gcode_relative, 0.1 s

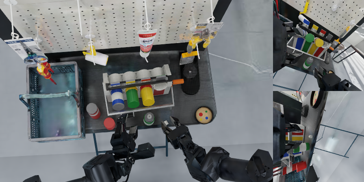R 498 -129 67, 67 36 -65, -47 88 1, 32. L 489 27 187, 84 -23 -48, -53 -46 -71, 64. Camera 280 4 1603, 22 -1 -97, -4 -100 0

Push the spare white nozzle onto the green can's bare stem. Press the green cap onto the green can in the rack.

T1 G91 G1 X-0.2 Y-0.2 Z-0.5 A0.0 B0.0 C0.0 S31.6
T2 G91 G1 X3.9 Y-3.8 Z4.5 A2.4 B-1.6 C-3.1 S64.3
